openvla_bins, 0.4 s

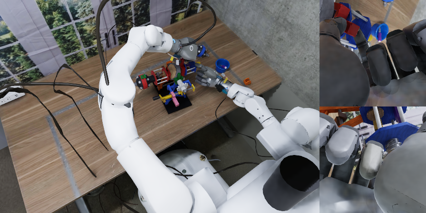R 161 -192 1143, -94 -17 -30, 27 18 -95, 82, tips -71 -108 237, -70 -206 237, -24 -130 145, -1 -129 144, 15 -131 138. L 105 -210 1084, -19 2 98, 91 -36 18, 11, tips -51 158 218, -52 179 219, -26 152 124, -7 162 127, 13 158 114. Camera 1093, 0 -50 -87

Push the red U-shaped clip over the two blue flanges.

128 128 128 128 128 128 237 127 130 128 127 126 127 128 128 128 128 128 128 128 128 128 128 126 126 129 129 128 81 125 122 130 126 133 129 128 128 128 128 128 128 128 128 128
